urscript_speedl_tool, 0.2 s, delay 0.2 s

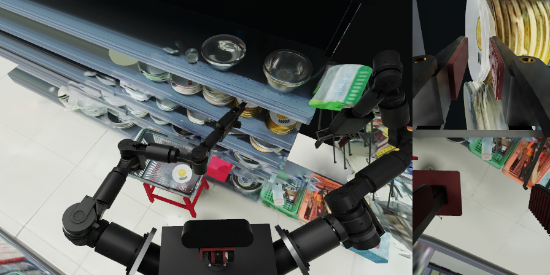R 468 814 426, -1 100 -2, 100 1 3, 86. L 150 852 658, 55 25 80, -14 97 -21, 21. Camera 962, -2 86 50, 100 3 0

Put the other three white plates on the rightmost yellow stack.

speedl(in_tool([0.000, 0.000, 0.000, 0.00, 0.00, 0.00]), a=5) # right
rq_move(0) # right
speedl(in_tool([0.001, -0.002, -0.005, 0.00, 0.00, 0.00]), a=5) # left
rq_move(178) # left
